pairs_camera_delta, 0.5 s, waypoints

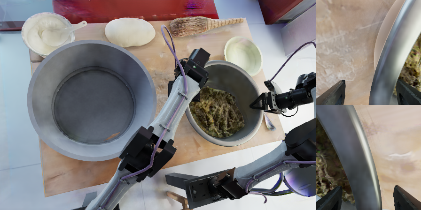R 400 9 919, -59 23 77, 81 18 56, 55. L 94 -26 844, 8 28 96, 100 -1 -8, 55. Camera 860, 25 -23 -94

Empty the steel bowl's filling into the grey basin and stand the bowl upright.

R: position x=-11 y=-2 z=+10 rotation rx=+1.4 ry=+1.7 rz=+0.5 | L: position x=+5 y=+2 z=+19 rotation rx=+1.2 ry=+0.4 rz=+0.3
